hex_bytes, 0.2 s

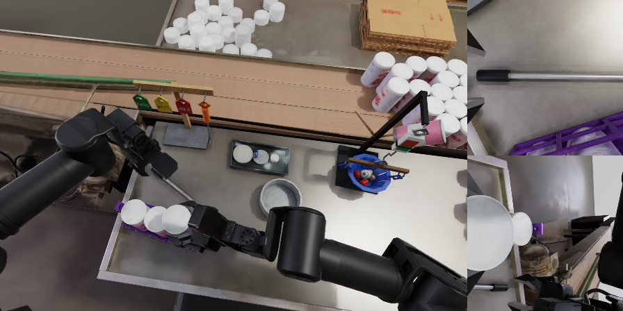R -135 629 123, -85 43 29, 32 0 95, 63. L -245 713 304, -1 100 0, -62 -1 -79, 45. Camera 785, 0 90 43, 100 0 0

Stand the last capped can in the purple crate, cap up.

7A57AB8258038037FDCBB800800800800800800950
